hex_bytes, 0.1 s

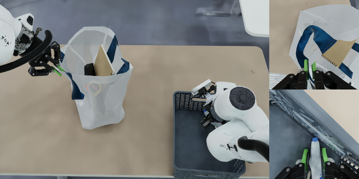R 287 1020 570, -3 93 37, 76 -22 61, 27. L -254 817 633, 43 90 9, 65 -38 66, 7. Camera 1045, 0 83 56, 100 0 0

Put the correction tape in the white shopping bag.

8027E07FF833809814A74800800800800800800FFF
